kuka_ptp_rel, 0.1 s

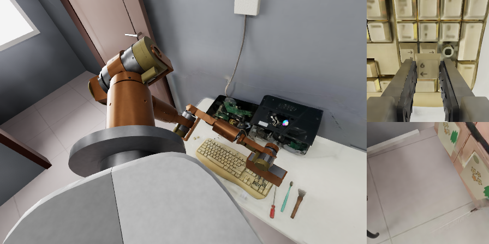R joints 116 -87 -68 -79 11 53 -8, 698 -444 173, 67 -1 -74, 1 -100 2, 84. L joints 53 77 -34 -82 -31 77 -87, 482 274 74, 3 -1 -100, 38 -92 1, 13. Base. Head 65 56. Camera 133 54 952, 15 65 -74, 89 -41 -18

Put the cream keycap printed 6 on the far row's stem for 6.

L: PTP_REL {A1 -0.47, A2 0.80, A3 0.35, A4 1.85, A5 0.00, A6 -0.91, A7 0.00}
L: GRIP(11.3)
